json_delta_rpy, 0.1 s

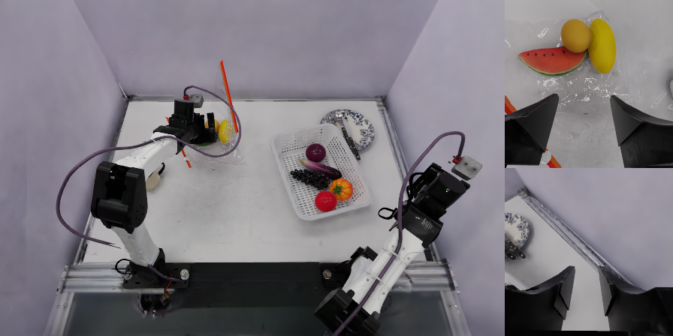R 189 -492 246, 66 -66 -35, -71 -71 0, 34. L 461 179 132, 72 -20 -66, -10 -98 19, 77. Camera -170 2 944, 52 1 -86, 0 -100 -1

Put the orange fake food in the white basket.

{"right": {"grip": 0.41}, "left": {"position": {"x": 11.6, "y": -0.9, "z": -2.7}, "rotation": {"roll": -0.9, "pitch": -0.2, "yaw": 2.4}, "grip": 0.89}}
